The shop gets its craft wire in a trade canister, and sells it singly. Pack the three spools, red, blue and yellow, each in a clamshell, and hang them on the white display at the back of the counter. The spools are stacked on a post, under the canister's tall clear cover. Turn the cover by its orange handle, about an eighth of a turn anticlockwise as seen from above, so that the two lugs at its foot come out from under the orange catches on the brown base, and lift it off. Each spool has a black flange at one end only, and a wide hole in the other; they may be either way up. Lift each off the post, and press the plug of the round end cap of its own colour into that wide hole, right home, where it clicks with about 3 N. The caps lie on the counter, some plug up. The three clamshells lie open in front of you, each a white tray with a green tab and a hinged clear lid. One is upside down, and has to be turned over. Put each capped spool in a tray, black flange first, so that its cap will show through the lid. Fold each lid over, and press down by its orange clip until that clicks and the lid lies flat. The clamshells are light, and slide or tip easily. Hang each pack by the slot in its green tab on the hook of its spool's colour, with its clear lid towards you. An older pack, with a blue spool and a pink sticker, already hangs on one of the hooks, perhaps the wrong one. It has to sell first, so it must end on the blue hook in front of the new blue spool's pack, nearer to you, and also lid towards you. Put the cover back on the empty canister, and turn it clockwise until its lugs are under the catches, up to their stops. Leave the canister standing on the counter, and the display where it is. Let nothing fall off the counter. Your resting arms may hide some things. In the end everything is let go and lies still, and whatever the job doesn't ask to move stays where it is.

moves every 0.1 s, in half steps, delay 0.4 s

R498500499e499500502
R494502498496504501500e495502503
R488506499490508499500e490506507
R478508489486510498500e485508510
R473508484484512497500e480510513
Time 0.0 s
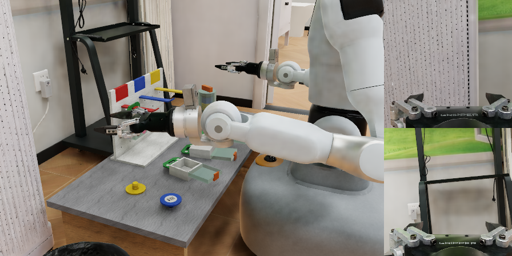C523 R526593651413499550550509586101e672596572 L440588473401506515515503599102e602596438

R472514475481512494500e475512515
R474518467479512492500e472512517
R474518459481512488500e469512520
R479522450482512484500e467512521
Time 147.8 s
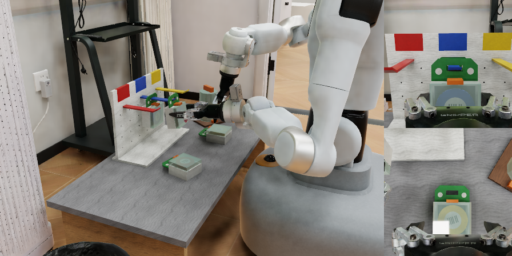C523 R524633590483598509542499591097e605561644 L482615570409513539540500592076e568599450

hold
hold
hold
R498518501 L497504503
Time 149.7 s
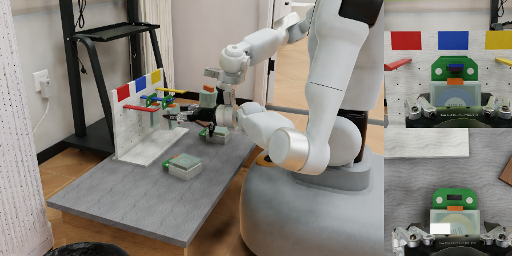C523 R521649591482598508542500591097e600557644 L476618572409508540540500592076e565599453

R502504501e496488505 L497504503
R502504501e496488505
hold
hold
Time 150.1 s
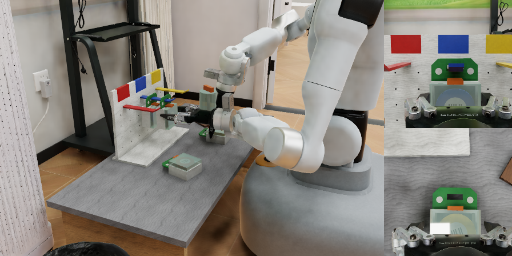C523 R521649591482598509542500591097e599555645 L474617573408501540540499592076e562599455

hold
hold
hold
hold
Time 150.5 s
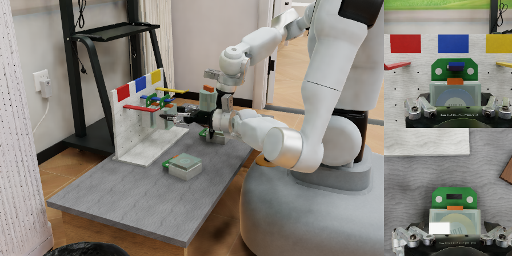C523 R521650591483598509542500591097e598554645 L474618573409500540540499591076e562599455

R500500500498502499464 L500500500500500500523
R500500500498502499464 L500500500500500500523
R499498502499500502473 L500502500498498499519
R499498502499500502486 L500504500498498499506
R502498501500500500486
R501500498500500500486 L499504498
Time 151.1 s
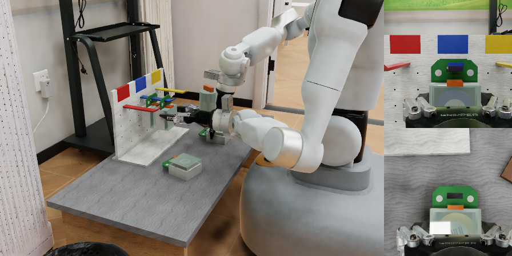C523 R521650590483598508543500590082e598554645 L474617574409500541541500591086e562599455

hold
R499478498 L517506491
R501456498 L534508483
R489424501504498514490 L562518466496502493500
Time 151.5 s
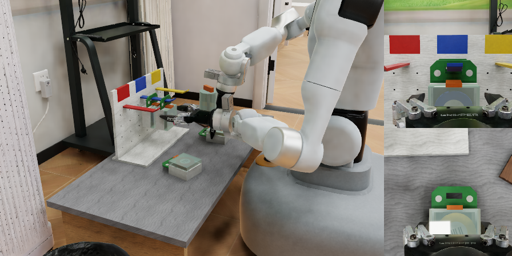C523 R521650591483598508543500590076e599553645 L474617574408500540540500592098e562599455

R480408505509498526490 L574520453492504485500
R479428500513496535490e520472518 L555520447485506473500
R476454497515494542490e521486513 L530514448480508463500
R487476496517494542490 L511498449480508463500
R489480495515494540490 L508496450481508465500
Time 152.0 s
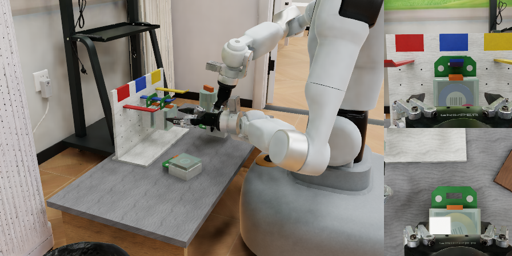C523 R520640591477597510543500590076e600551647 L481619569408503540540501592098e565598450

R492484491515494540490 L506498450481506465500e499482462
R489484495515494542490 L505500449479506465500e491482472
R493488494515494540490 L504498451481506465500
R490488499515496540490 L498496451480506469500
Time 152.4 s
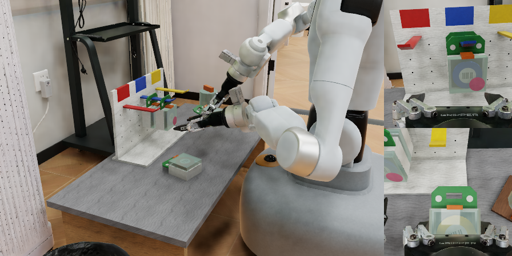C523 R514630592448583520540502592076e604549649 L487625558416534542546504589098e565594437

R488488499515496540490 L496494457481504472500e453476490
R487490500518496539490 L495496461485504475500e410448480
R487490500518496539490e519554477 L492494464485506479500
R485490500517496541490e527560472 L494498465483506480500
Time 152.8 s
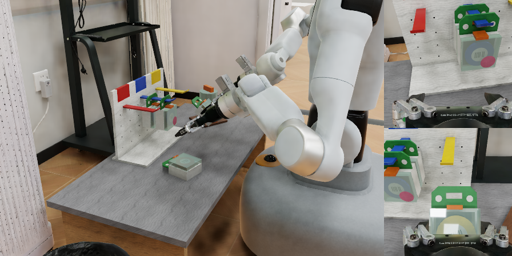C523 R509624592423559526535504594076e608554648 L490628548431562538552505585098e562590431

R486492504515498540490 L498502466483506478500e405420484
R484492506515498540490 L495504461482506476500
R479496506514498529490e521548471 L492504458480504475500
R478502510511500520490e529546473 L493504458480504475500
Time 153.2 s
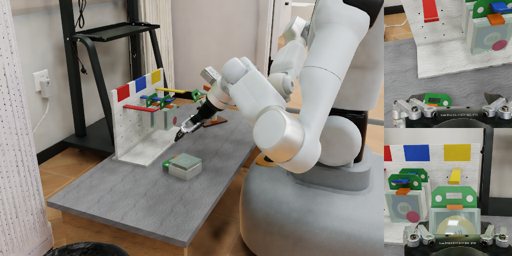C523 R505618591408528529530502595076e610561645 L491629540447579532555503583098e548581428

R476498518505502512490 L492504458481506478500e419384499
R472498517 L490506457481506478500e424374505
R480496511e515514492 L489506459483504480500
R490492505e524518490 L489504466486504485500
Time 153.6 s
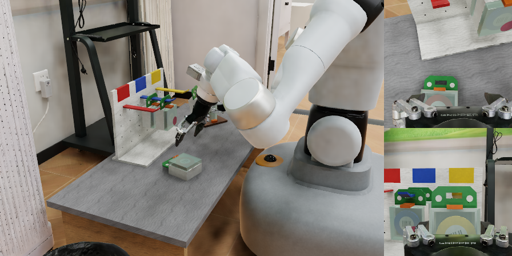C523 R501615591404502528528500596076e613570640 L493631533466591524559501581098e531564426

R501500504 L494504479492502491500
R501500504 L491502487e488472505
L499502496
R498498501
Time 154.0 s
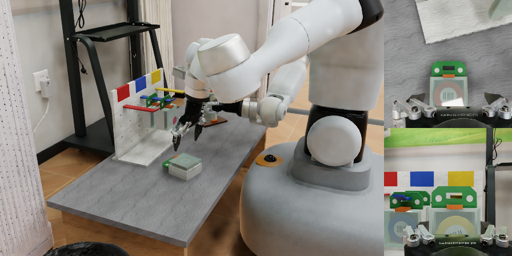C523 R497615593404498528528500596076e616574638 L494632526483597515562499578098e518544427

R498498501
hold
hold
hold
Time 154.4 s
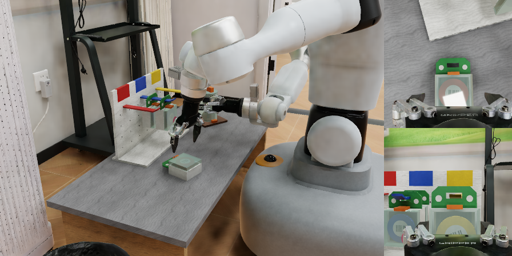C523 R497615593404498528528500596076e618575637 L493632525485598512563500578098e515537428

hold
R495500503 L498518501
R493502504 L495536503
R490502505 L499552504
R490502505e513512491 L500550506e484492525
R493500504e517514491 L501540504e480480525
R496502505 L491528502
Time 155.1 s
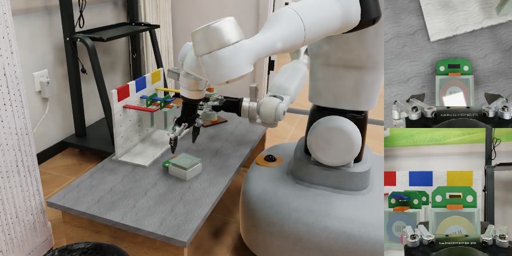C523 R497615594404498528528500596076e618575637 L492634525485598513563500578098e515537428

R497502503 L493524502
R495502503 L496522505
R497502503 L501516502e486480519
R496500501 L501514502e483472522
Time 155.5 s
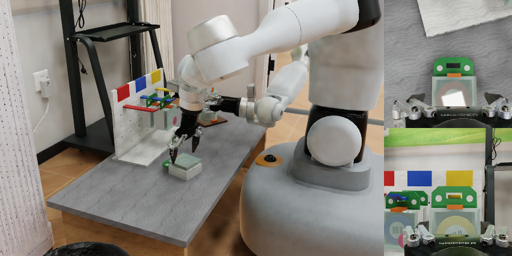C523 R495615595404498528528500596076e619576636 L491643525485598512562499578098e513537432

R496500501e508508494 L496510501
R495500503e510510493 L498514501
R497500503 L498514506
R498500501 L501514504e487482521
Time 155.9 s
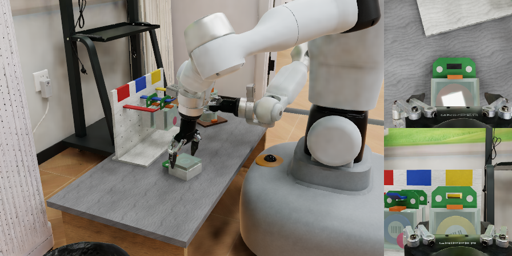C523 R494616595404498528528499596076e619577636 L491647526485598513562499578098e511536434

L503508503e489480517
hold
hold
hold
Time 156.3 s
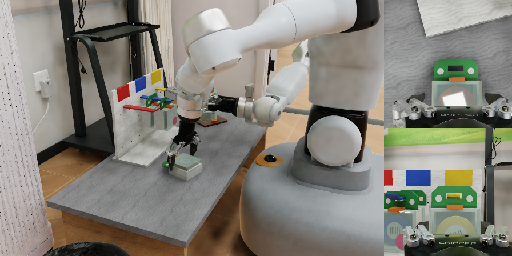C523 R493616596404498528528500596076e620578635 L490649526485598513562499578098e510534436

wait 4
L500500500500500500464
L500500500500500500464
L500500500500500500473
L500500500500500500488
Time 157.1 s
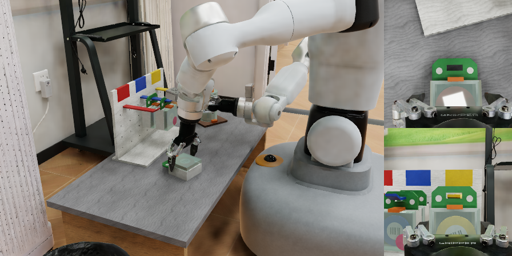C523 R493616596404498528528500596076e620578635 L490650526485598512563500578098e509532438

L500500500500500500488
L500500500500500500488
R495504503 L500478500
R491508503 L500456500
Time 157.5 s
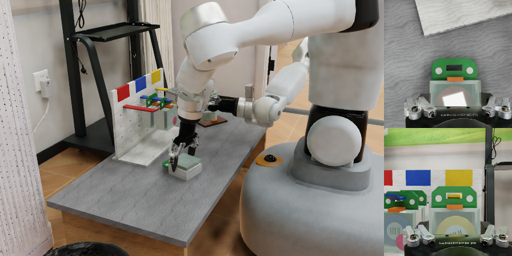C523 R493616596404498528528500596076e620578635 L490650526485598512563500578076e509531437

R488510507 L494432507503498509490
R486508506 L490422514509496517490e507460475
R490504507 L498440514511498514490e506464481
R485502508 L495460509511498520490
R480502511 L489472509515494527490
R468498516503504505490e489518480 L500478515519494528490
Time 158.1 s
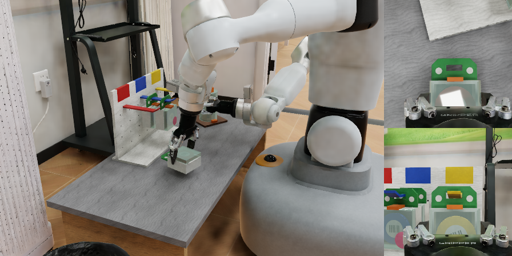C523 R492617596404498528528500596076e619578635 L490641526481597513561502579076e509528435

R458496521503508509490e484526470 L503484511518494530490
R456500521503510511490 L503486511516494530490
R458502521503508511490 L505486512517496528490
R475502514502506507490 L502486513519496528490e510538493
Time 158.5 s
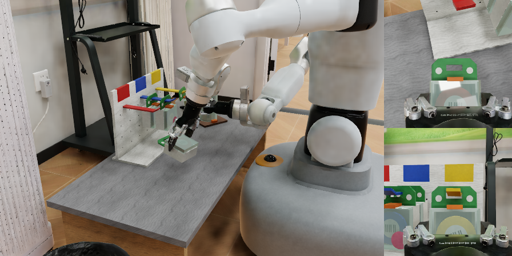C523 R488618597404497528528500596076e617579633 L486632529464591521558504581076e511525431

R490500507 L502488509517494528490e509544498
L502490509517492528490
Re512510493 L500486515518494530490
Re517510492 L502490515516494530490
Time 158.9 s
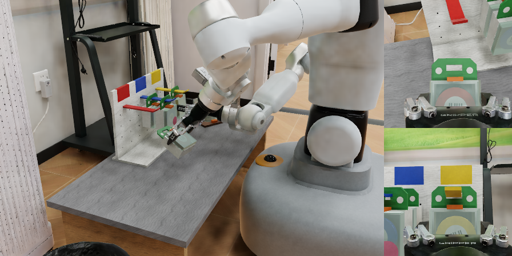C523 R481618601406490533533501594076e613583628 L484628532443576530553506585076e513530429

L499492512517494528490
L498490514517494528490e511562520
L495490509516492530490e518570518
L495490511518492530490
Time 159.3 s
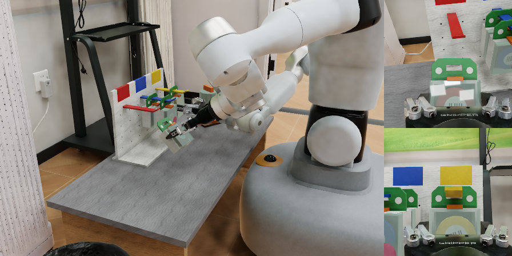C523 R480618601407489534534501594076e613585626 L482623535425556535547507588076e514539431

L494490513518492530490
Re515510492 L492490512516494530490e538578513
Re515510492 L494490513516494530490e559590497
L486496504514492525490
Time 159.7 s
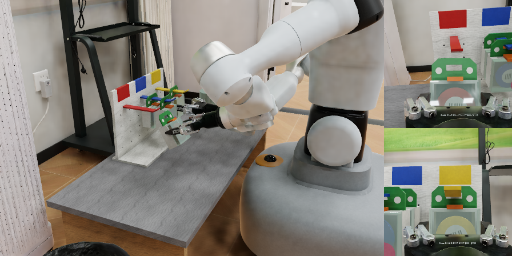C523 R480618601407489534534501594076e614585626 L481619537413533537541505591076e516550435

L484498506509492517490
L484494506507496512490e534538498
L486496504505498506490e533530489
L485500502
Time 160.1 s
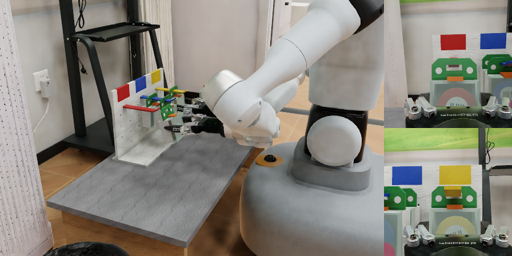C523 R480618601407489534534501594076e615586625 L480616541407508536537502593076e522564438

L482496503
Re512508493 L484496506e524520488
Re513510491 L488494507e534526485
L493498496
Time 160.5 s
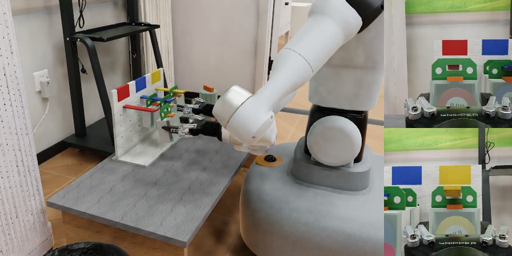C523 R480618601407489534534501594076e616586625 L477616542406501534534500594076e528572438

L495498494
L496494499
L498496499
L498496499
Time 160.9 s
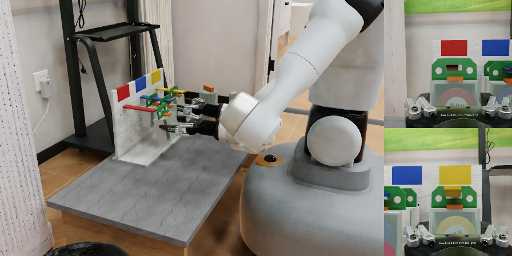C523 R480618601407490534534501594076e617587624 L475616543406501534534500594076e532574437

hold
hold
hold
hold
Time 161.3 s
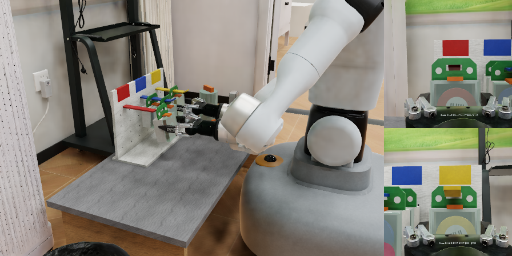C523 R480618601407489534534501594076e617588624 L475615543406500534534500594076e532575436

R500500500500500500516
R500500500500500500516
R500500500500500500514
hold
hold
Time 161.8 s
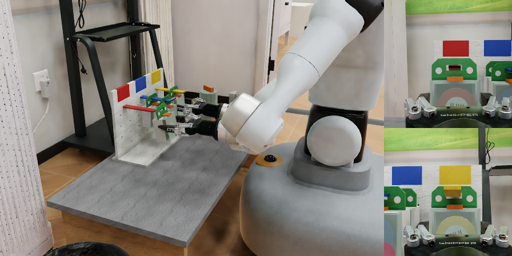C523 R480618601407489534534501594077e617588624 L474615543406500534534500594076e532574436

hold
hold
R519504493 L495500503
R536506485 L493500504
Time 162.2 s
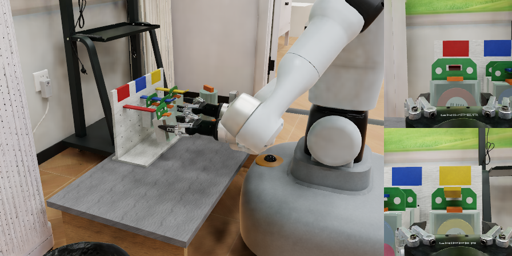C523 R480618601407489534534501594091e617588624 L475615543406500534534500594076e532574436

R555512477 L489500503e524518495
R567512472 L488498505e531524493
R560512474 L490502499
R555512477e545508495 L493502502
R549508481e544508492 L494502505e519516499
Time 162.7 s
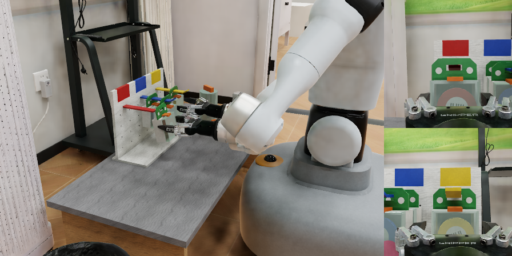C523 R484618599407489534534500594091e620588624 L474615543406500535535500594076e533575436

R545512488 L494502505e525520499
R536508492 L496504501
R529506492
R525506493
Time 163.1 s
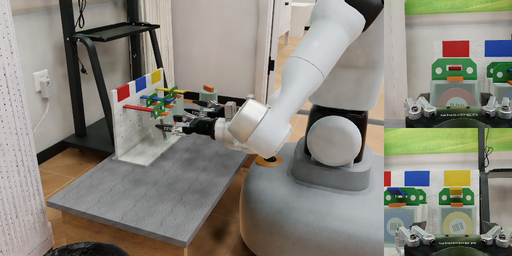C523 R495619594406489533534501594091e627589623 L472615544406500534534500594076e537577434

R520506495 Le519514499
R518504497 Le523516499
R516504494e523504492
R518504495e526504491
